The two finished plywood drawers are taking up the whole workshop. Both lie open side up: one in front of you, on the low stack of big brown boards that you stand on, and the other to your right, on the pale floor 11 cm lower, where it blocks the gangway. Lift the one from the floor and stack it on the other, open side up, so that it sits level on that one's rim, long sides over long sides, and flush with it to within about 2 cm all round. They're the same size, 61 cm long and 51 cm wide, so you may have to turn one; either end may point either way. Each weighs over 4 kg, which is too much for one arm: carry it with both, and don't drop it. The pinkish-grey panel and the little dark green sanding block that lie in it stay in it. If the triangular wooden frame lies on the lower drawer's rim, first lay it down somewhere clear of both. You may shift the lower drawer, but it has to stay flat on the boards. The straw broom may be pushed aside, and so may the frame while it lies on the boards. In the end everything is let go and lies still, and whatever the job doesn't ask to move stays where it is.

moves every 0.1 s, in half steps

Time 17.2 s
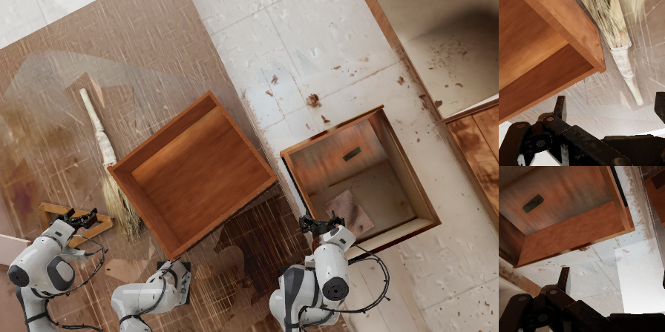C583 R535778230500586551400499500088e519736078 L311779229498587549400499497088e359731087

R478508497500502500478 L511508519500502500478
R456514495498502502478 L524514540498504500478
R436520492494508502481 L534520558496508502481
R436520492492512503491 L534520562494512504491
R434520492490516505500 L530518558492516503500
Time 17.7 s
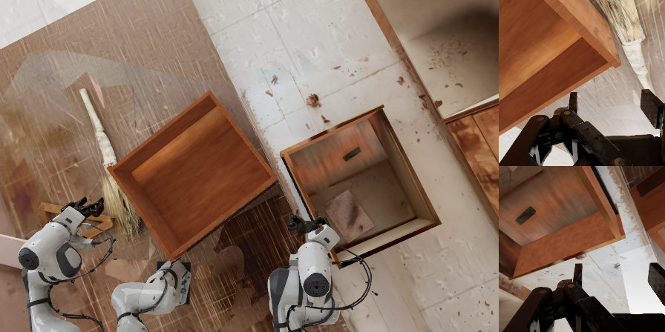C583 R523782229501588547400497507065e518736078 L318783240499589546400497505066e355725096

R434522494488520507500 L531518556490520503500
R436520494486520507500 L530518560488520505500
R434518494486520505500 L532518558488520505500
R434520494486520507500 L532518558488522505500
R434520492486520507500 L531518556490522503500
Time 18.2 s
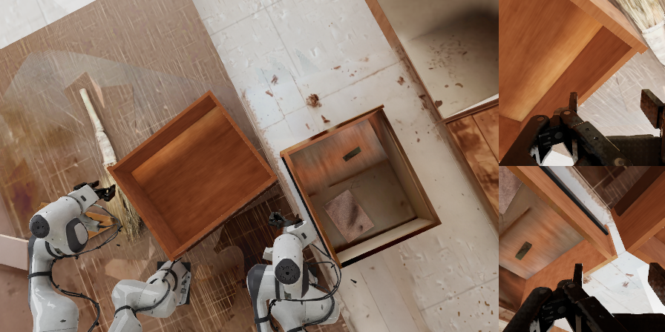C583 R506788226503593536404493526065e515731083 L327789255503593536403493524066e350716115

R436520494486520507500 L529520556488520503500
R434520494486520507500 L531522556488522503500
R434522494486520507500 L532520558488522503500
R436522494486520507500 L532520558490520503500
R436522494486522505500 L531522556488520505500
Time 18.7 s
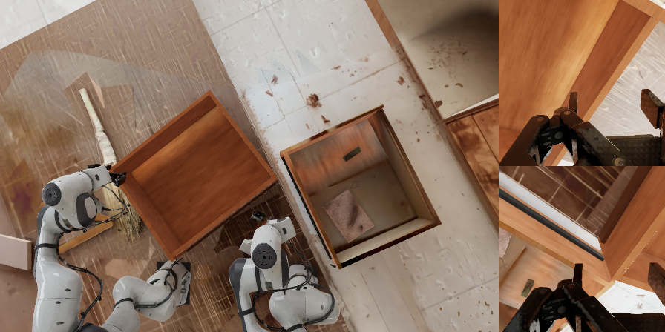C583 R489794224502597523411492544065e512725091 L335795269505597526410493543066e352712135

R434524494486522505500 L531522556488522505500
R436524494486520507500 L531522556488522503500
R438524494486520507500 L531522556490522503500
R438526494486520507500 L531526556488522505500
R436526494486520505500 L533526556488520505500
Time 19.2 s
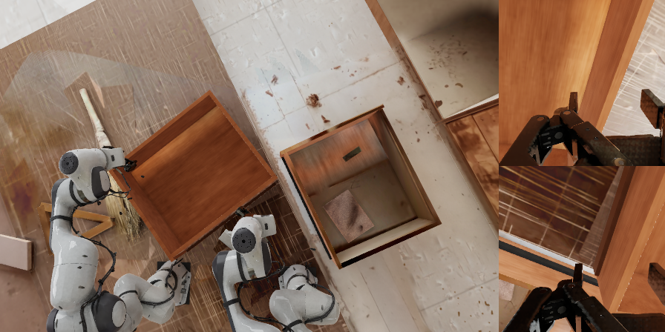C583 R473801222500600510421494561065e509719102 L343801283504599514421494561066e362712157

R438528494486520507500 L533526556488520503500
R438526496486520507500 L529524554488522503500
R438528496486520507500 L529526554488522503500
R438530496486520507500 L531528556488520505500
R438532494488518505500 L531530554490518503500
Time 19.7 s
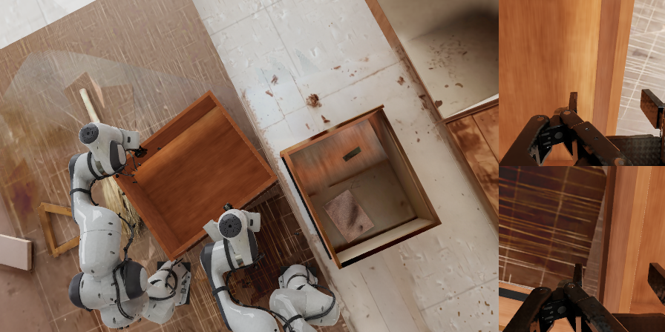C583 R457808220494600497434498575065e506714114 L352809297501600503434498575066e373719178

R438532496490514505500 L529530554492514502500
R462518498496508502500 L516514531496508500500
R470518500 L514516527
R470520498500502500500 L518516525
R462524496 L520524533498502500500
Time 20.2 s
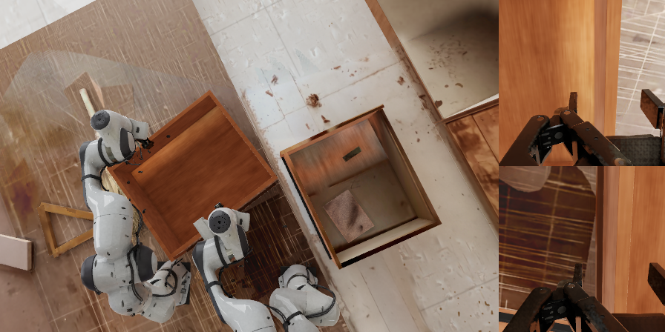C583 R447814219492600494438500579065e505712121 L356815305500600500438500579066e377726188

R478512503 L513516523
R486508503 L507506516
R484512499 L507504512
R480516499 L511514515
R486510501 L511514515
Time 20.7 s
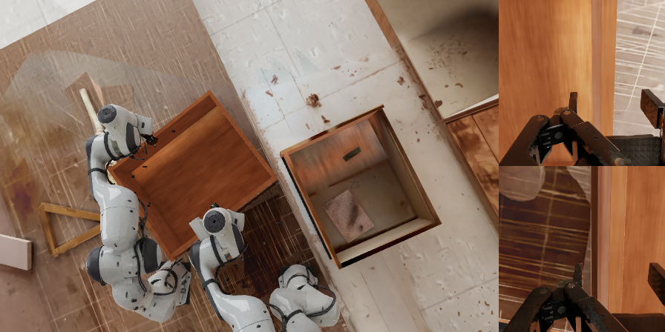C583 R442817218492599494438500579065e504711124 L359818309500600499439501579066e378730193

R488508503 L507508514
R488508501 L507506512
R488510501 L507510510
R490508501 L509510511
R494504502 L505504508
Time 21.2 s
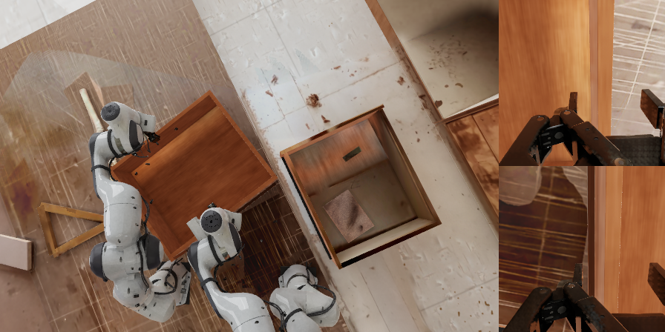C583 R439819218492599494438500579065e504711127 L360820312500600500439500579066e379732195

R498502502 L502500504
hold
hold
hold
hold
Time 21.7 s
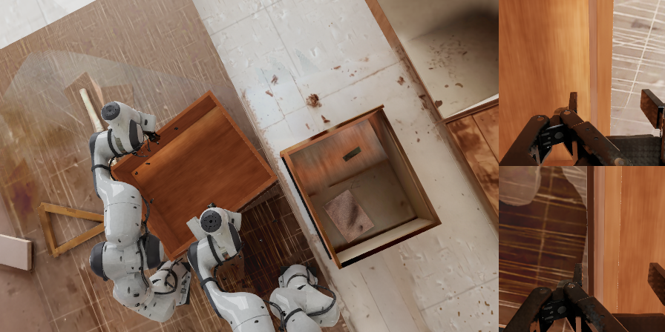C583 R439819218492599494438500579065e504711127 L360820312500600500439501579066e379732196

hold
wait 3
R500508500498500500489 L500508500500500500489
R500516500498500500489 L500516500500500500489
R500538502500500500491 L500538500500500500492
R500552502 L500554502
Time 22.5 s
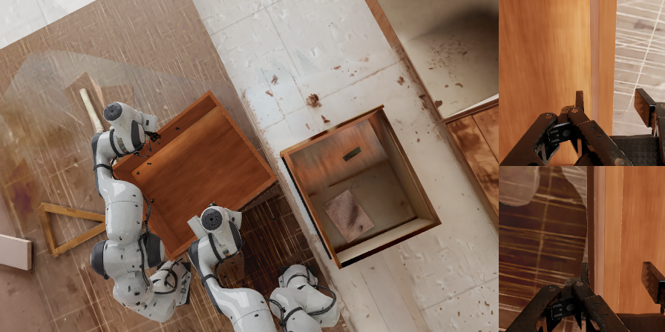C583 R439824218492599493438501579054e504710131 L360825312500600499438501579055e379733197

R500564500 L500564502
R500560502 L500562502
R500550504500500500460 L500548502502502500460
R500540502500500500460 L500536502502502500460
R502518500500502500460 L500516500502500500460
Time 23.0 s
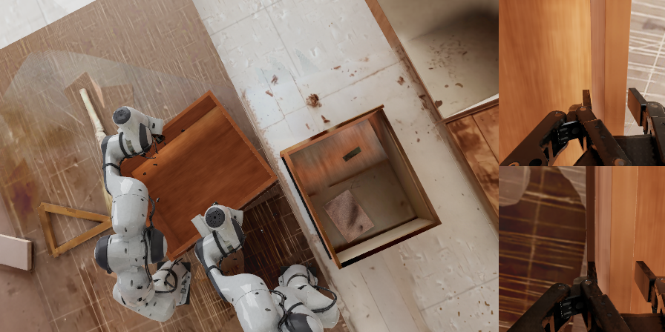C583 R439837219492599493439501579037e505710142 L361838313500600499439501579037e380736200

R502506500500502500460 L500504500500500500460
R502498498502500500468 L498498500500500500468
R502500498500500500477 L500498500500500500478
R500498500502500500480 L500498500500500500481
R500498500500500500480 L500498500500500500481
R503498508500496500480 L492498500500498500481
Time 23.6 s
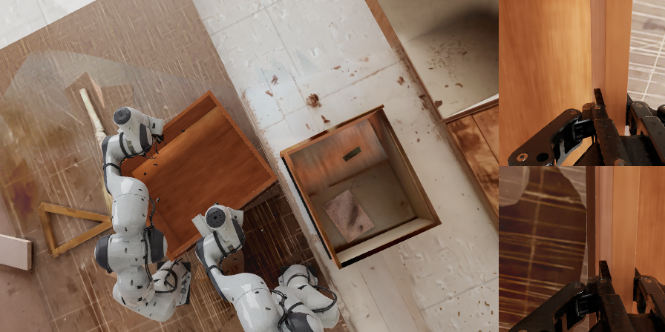C583 R439837219492599493439500579020e505710143 L361838313500600499439501579020e380736200

R507496514500494500490 L486496499500494500490
R512496533500488500490 L472496496500488500490
R517496545500486500490 L460496496500486502490
R522496560500482500490 L450496491500482502490
R526496568500480500490 L449494489500480502490
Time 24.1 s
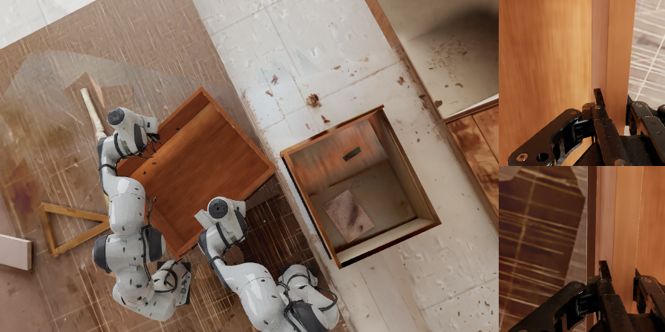C583 R442837227492599492429500571020e507710149 L354838312501600500429501571020e378736200

R527496574502476498490 L447496483500476502490
R500500500500500500490 L500500500500500500490
R500500500500500500490 L500500500500500500490
R499498486 L518500505
R500500496 L514498507
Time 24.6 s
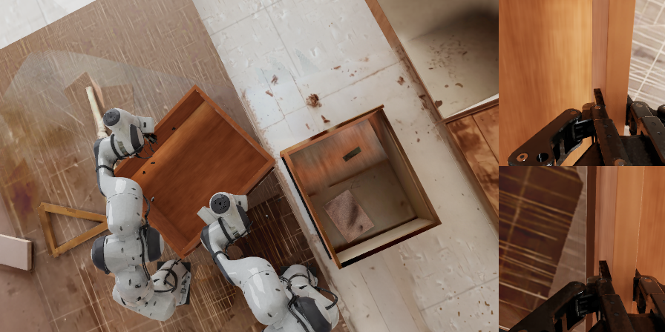C583 R443837230492599493426499567020e508710153 L351838311501600499426501567020e377736200

R500500498 L519498511
L519498511
L517498511
L514498507
L512498505
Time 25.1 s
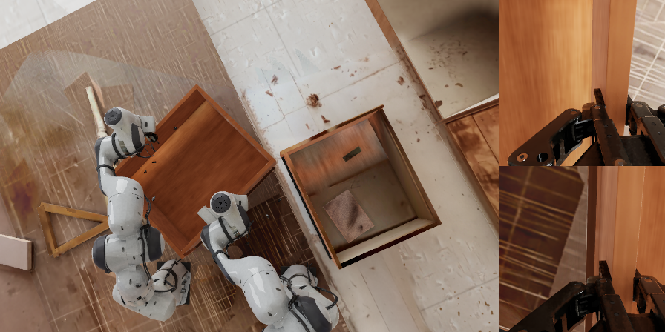C583 R444837230492599492426499567020e508710153 L352838312500600499426501567020e378736200

L512498505
R496496498 L512496505
R496494498 L512494505
R500490506500498500490 L508490502502496498490
R501488512500494500490 L502488502502494498490
R508488529500490500490 L490488495502490500490
R513488545500488500490 L481488491502488500490
R516488557500486500490 L471488482502486500490
